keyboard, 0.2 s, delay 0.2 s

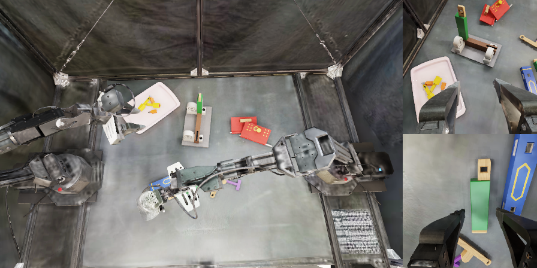R -47 824 106, -2 100 1, -44 -2 90, 43. L -188 670 303, 72 64 28, 36 1 -93, 49. Camera 869, 1 94 35, 100 -1 0

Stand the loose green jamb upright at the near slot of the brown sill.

R> f4 x1
